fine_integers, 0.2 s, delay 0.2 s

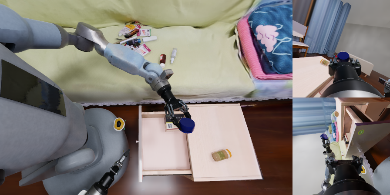R 204 -141 398, 83 54 -13, -19 5 -98, 94. L 469 -150 528, 7 -100 1, -94 -7 34, 64. Camera 276 -199 1082, 14 38 -91, 93 -37 -1
20407,-14132,39774,-14678,9385,-6290,9376,46943,-14971,52788,13892,-8961,10070,6447

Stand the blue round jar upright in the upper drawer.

22482,-12465,45504,-12179,9695,-4736,9410,41733,-11270,53074,12607,-8469,9824,2298
